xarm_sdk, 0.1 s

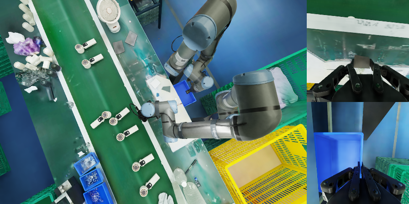R 46 -44 -62, 7 -10 -99, -100 -1 -7, 4. L 379 -21 45, -17 -2 -98, 10 -99 0, 53. Camera 434 58 1071, -6 -13 -99, -90 44 0
right.set_servo_cartesian([46.5, -43.9, -62.3, -176.1, -5.9, -89.7])
right.set_gripper_position(39)
left.set_servo_cartesian([378.9, -20.5, 44.6, 179.9, 10.1, 5.8])
left.set_gripper_position(515)

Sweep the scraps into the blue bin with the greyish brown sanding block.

right.set_servo_cartesian([46.5, -43.9, -62.2, -176.1, -5.9, -89.7])
right.set_gripper_position(0)
left.set_servo_cartesian([375.2, -20.8, 40.2, 180.0, 10.1, 5.8])
left.set_gripper_position(125)
